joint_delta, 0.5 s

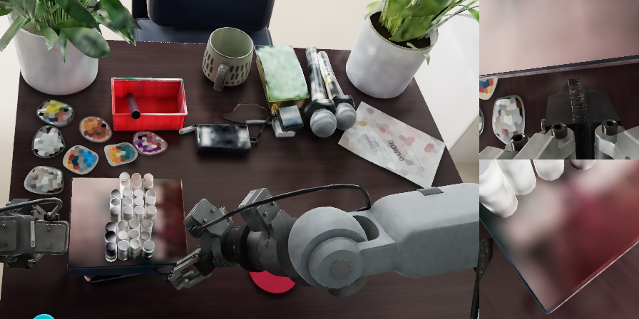R joints 15 58 -74 121 102 -25 44, 389 124 73, 40 51 -76, 79 -62 0, 100. L joints 116 -7 -66 -118 -10 5 40, 417 297 84, 47 -37 -80, -86 0 -50, 0. Camera 4 217 853, 56 -23 -79, -13 -97 19

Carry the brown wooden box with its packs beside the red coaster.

R511509482492503515494500 L502510508505495499489500
